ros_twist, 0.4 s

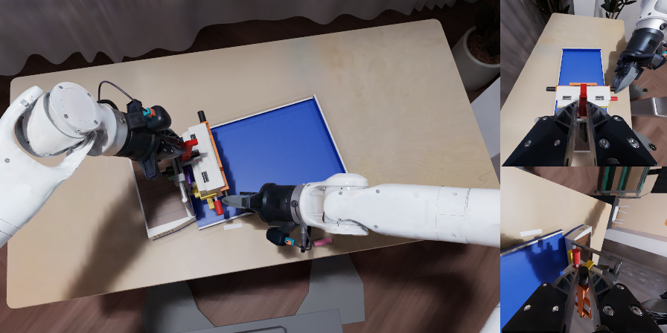R 389 26 151, 28 79 -55, -10 59 80, 14. L 474 111 254, 9 -55 -83, -98 -18 1, 10. Camera 172 15 999, 31 -4 -95, -14 -99 0

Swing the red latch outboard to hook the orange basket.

right_twist: {linear: {x: 0.000, y: 0.000, z: 0.000}, angular: {x: 0.00, y: 0.00, z: 0.00}}
right_gripper: {position: 0.000}
left_twist: {linear: {x: 0.009, y: -0.057, z: -0.009}, angular: {x: 0.57, y: 0.09, z: 0.00}}
left_gripper: {position: 0.006}
